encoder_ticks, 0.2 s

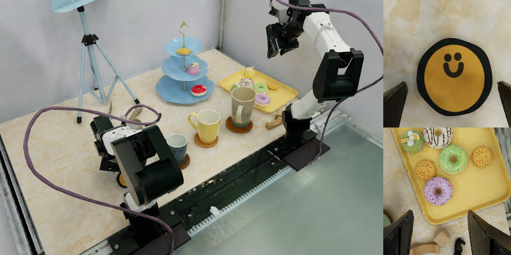R joints -31 54 66 -57 -12 -12, 228 -406 244, 68 -18 -71, -25 -97 0, 52. L joints -3 60 26 -30 22 37, 210 252 34, 40 -39 -83, -71 -70 -1, 89. Camera -439 467 797, 61 -44 -66, -59 -81 0
1698,2664,2797,1398,1916,1917,52,2009,2726,2349,1710,2294,2466,89

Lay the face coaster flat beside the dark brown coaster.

1698,2664,2797,1398,1916,1917,52,2009,2748,2313,1762,2291,2465,89
